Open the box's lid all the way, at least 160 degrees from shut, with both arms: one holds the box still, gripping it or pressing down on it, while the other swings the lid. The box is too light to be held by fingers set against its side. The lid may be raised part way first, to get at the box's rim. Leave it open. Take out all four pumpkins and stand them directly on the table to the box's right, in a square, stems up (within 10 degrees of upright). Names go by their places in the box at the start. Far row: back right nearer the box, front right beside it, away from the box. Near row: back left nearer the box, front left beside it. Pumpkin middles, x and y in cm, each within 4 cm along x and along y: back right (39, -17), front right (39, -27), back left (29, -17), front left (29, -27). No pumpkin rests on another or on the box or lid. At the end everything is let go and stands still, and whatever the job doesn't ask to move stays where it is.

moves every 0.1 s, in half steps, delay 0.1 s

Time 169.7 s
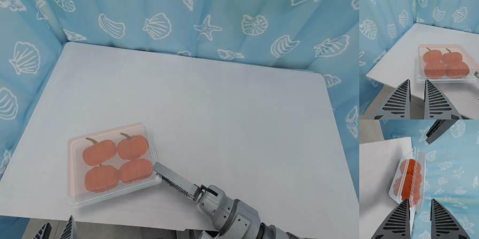C565 R494614268417513555490401508054e613583156 L446610240482571569597501524037e482519105

R491478521468498494500
R493476525468498494500
R493462527470494496500
R494452532472492497500
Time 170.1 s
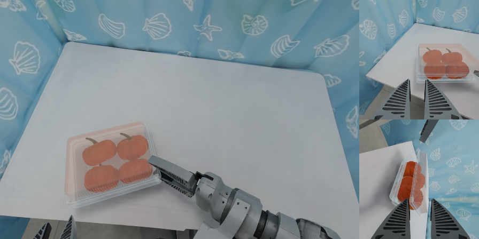C565 R492612270417530547483406531054e608586160 L446610240482571569597501524037e482519105

R494448534472490499500
R493448537472492501500
R498464530486496500500
R501478522
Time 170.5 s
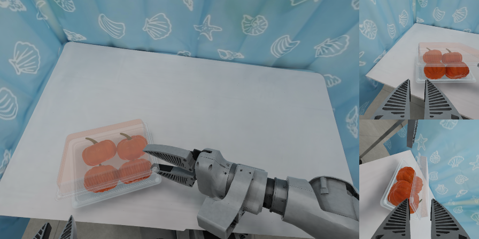C565 R490604274415540534478415547054e601593173 L446610240482571569597501524037e482519105

R503494508
R503498506
R503500504
R503498504
R503500504
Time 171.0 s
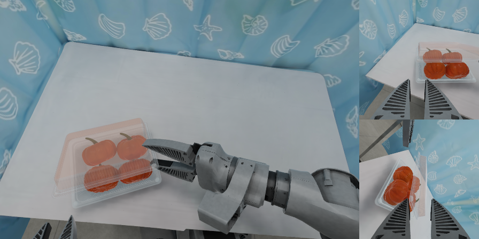C565 R490603276415540533478415547054e600594175 L446610240482571569597501524037e482519105

hold
hold
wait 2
L496518518
L492538533
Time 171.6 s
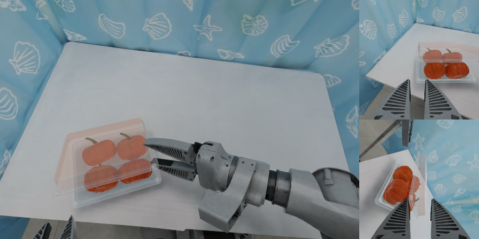C565 R491603276415540534479415548054e600594175 L446611241482571568597501525037e481521106

L490544545
L488542547
L486540547e438564531
L486538545e442556533
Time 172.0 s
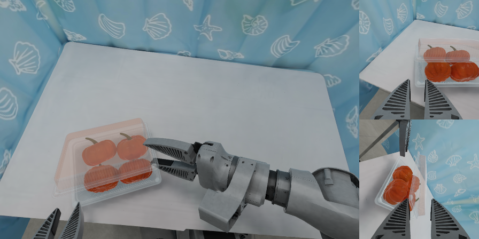C565 R491603276415540534479415548054e600594175 L445620248482571568597500525037e471536110

L491530539
L492522533
L491522527
L491522527
